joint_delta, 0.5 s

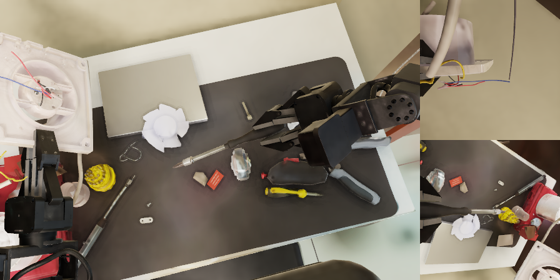R joints -102 -83 119 -145 -26 18 32, 296 -113 206, 14 66 -74, 90 23 38, 20. L joints 50 8 2 -146 44 0 -5, 330 210 256, 98 -15 8, -17 -77 62, 11. Camera 153 7 789, 24 -5 -97, -20 -98 0

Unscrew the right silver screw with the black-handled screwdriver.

R620345615618505300550480 L500500500500500500500489
